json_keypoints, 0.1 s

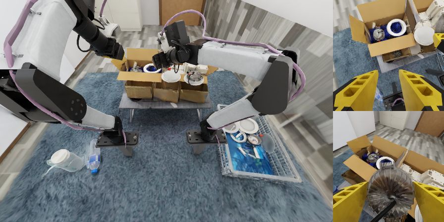R 315 -17 511, 81 33 -49, 44 -89 13, 86. L 250 200 553, 53 -19 -83, -33 -95 0, 42. Camera -248 -3 799, 61 -3 -79, -3 -100 2
{"right": {"points": [218.2, -55.9, 569.6, 292.1, 30.6, 504.0, 338.8, -64.0, 518.3]}, "left": {"points": [186.4, 222.4, 652.2, 240.3, 170.8, 553.3, 260.4, 229.2, 553.1]}}

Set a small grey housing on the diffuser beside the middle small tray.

{"right": {"points": [233.9, -61.3, 576.0, 303.7, 10.5, 493.3, 337.7, -82.4, 500.9]}, "left": {"points": [181.4, 227.0, 647.3, 236.5, 177.6, 547.8, 254.3, 237.1, 547.5]}}
